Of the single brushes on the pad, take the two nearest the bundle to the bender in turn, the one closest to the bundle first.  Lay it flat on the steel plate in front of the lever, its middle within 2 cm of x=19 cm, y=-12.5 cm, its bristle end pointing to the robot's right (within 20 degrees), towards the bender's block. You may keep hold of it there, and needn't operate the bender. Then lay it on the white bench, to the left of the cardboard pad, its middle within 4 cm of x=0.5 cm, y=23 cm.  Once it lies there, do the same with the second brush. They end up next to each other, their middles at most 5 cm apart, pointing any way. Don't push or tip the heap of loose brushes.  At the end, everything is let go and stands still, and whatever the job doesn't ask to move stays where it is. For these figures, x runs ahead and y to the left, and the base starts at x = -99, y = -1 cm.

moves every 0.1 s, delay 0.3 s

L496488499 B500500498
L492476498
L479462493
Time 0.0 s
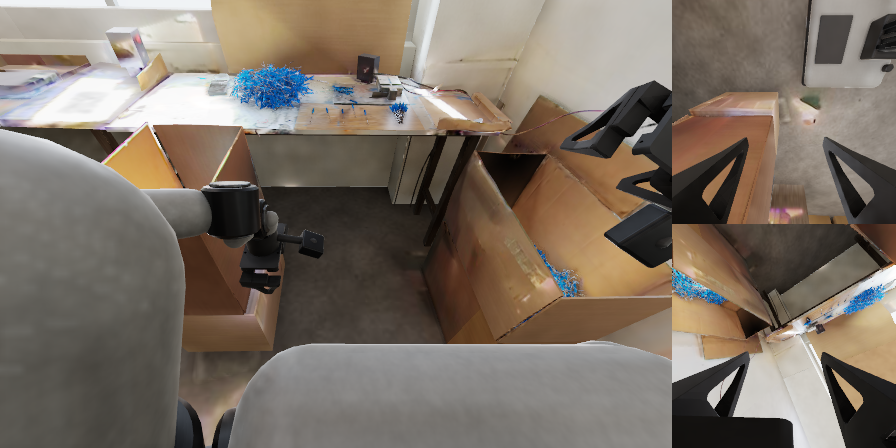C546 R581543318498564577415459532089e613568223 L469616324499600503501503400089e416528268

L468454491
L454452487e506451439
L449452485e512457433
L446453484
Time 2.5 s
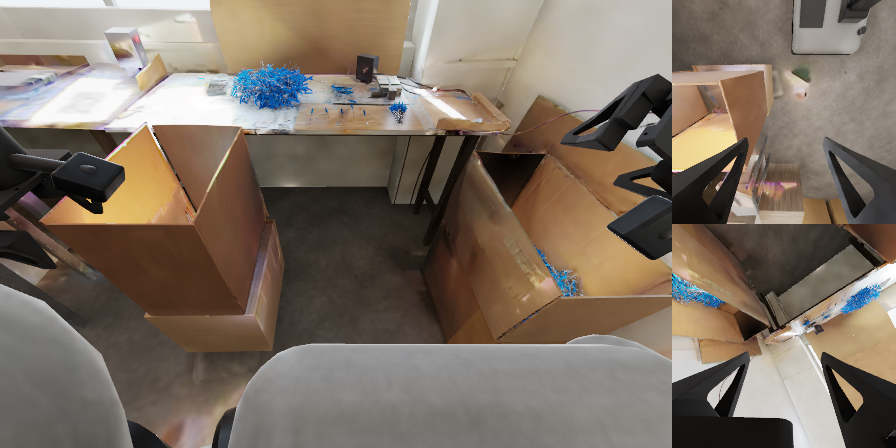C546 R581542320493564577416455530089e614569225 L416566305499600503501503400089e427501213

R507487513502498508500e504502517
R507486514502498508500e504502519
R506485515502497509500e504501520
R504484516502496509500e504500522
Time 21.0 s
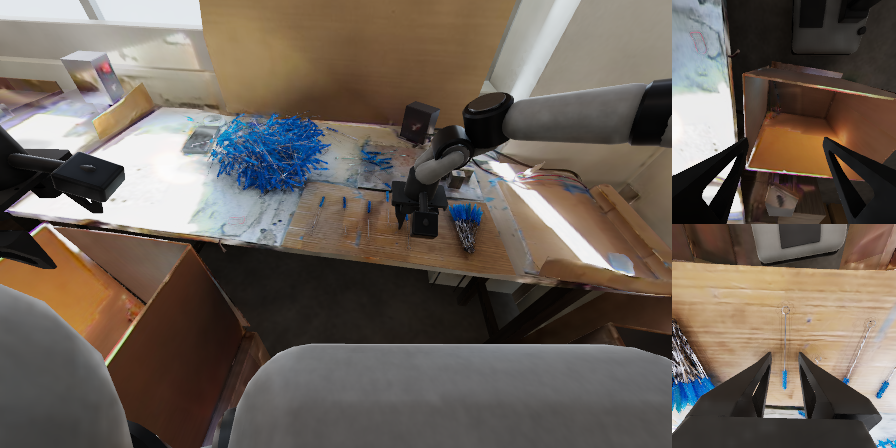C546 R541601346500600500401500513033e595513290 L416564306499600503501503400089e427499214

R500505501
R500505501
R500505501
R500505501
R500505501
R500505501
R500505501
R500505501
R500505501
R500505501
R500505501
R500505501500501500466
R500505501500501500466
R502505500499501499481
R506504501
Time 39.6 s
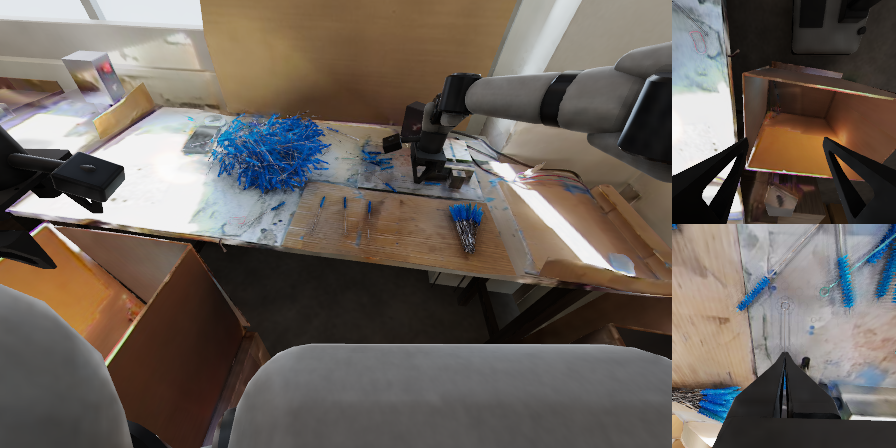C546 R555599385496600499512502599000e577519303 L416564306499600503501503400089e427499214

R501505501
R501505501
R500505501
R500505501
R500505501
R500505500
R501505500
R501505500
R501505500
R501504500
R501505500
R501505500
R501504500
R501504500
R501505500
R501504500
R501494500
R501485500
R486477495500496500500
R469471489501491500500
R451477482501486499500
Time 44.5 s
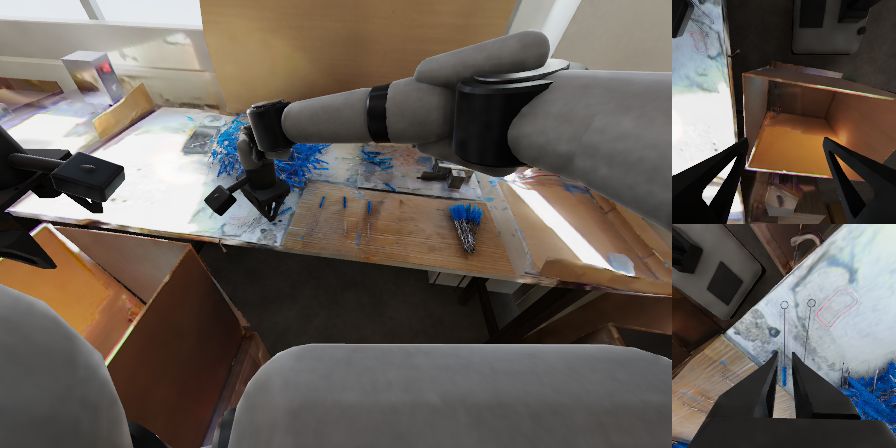C546 R465600352498600498431500572016e539521307 L416564306499600503501503400089e427499214

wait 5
R501489500
R502477500
R518468496501500499534
R533466491501500499534
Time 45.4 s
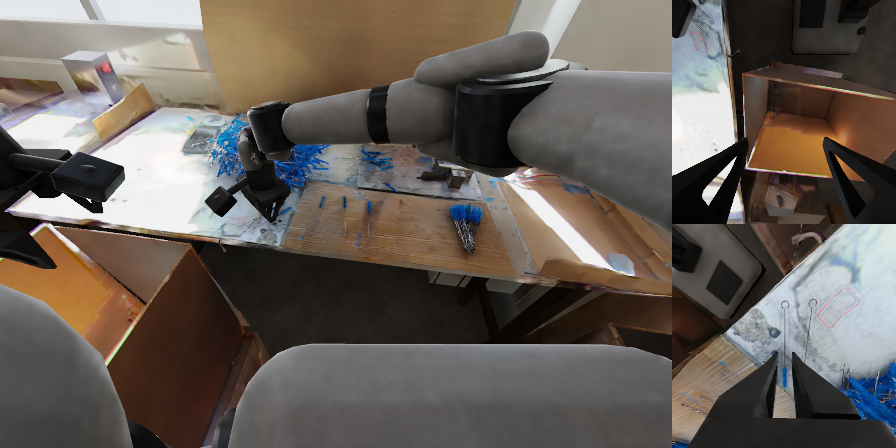C546 R465601352498600498430500572016e540521307 L416564306499600503501503400089e427499214

R536471494501501499539
R532476499501503499523
R517486500501502499511
R505493501
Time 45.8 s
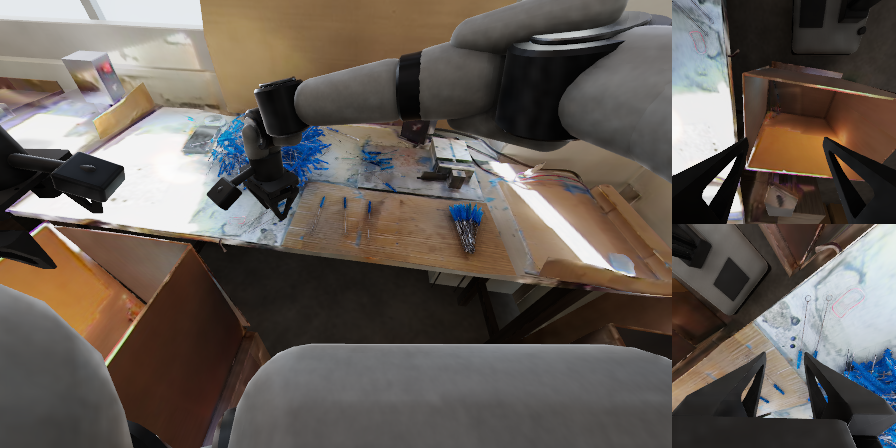C546 R472591348499600499428500570052e547513305 L416564306499600503501503400089e427499214

R500497500
R499498500
R499498500
hold
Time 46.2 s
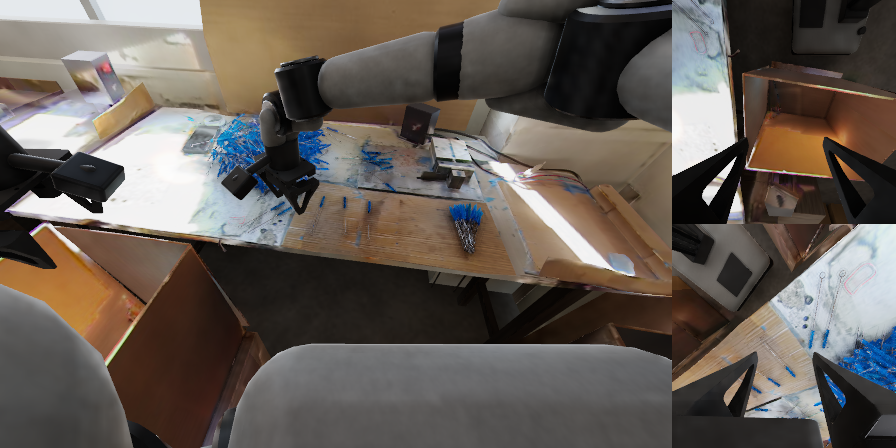C546 R478586348500600500430500571068e553509304 L416564306499600503501503400089e427499214

hold
R499498500
hold
hold
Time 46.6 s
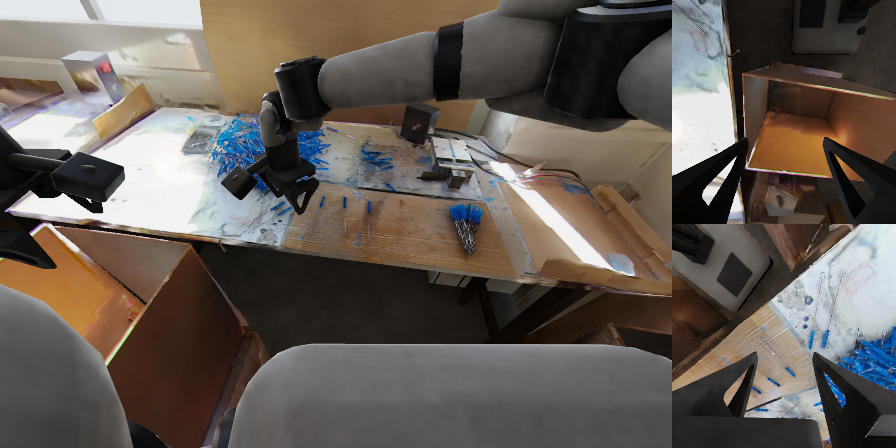C546 R478586348500600500430500571068e553509304 L416564306499600503501503400089e427499214

hold
hold
hold
hold
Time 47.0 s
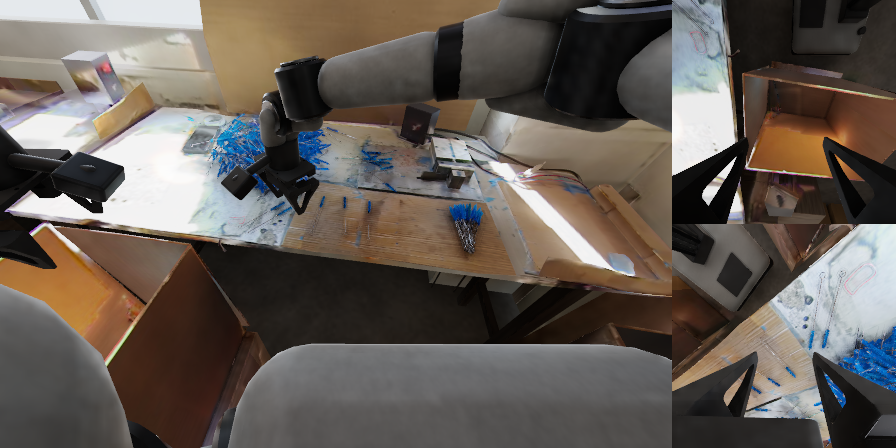C546 R478586348500600500430500571068e553509304 L416564306499600503501503400089e427499214

hold
hold
hold
hold
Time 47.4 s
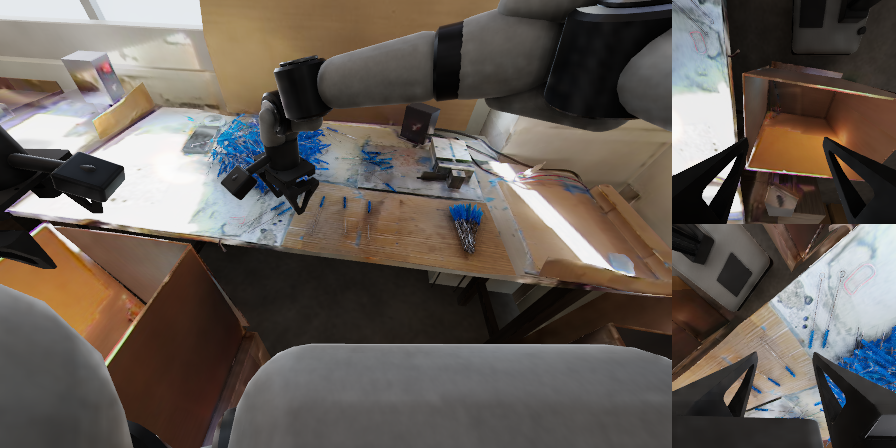C546 R478586348500600500430500572068e553509304 L416564306499600503501503400089e427499214

done
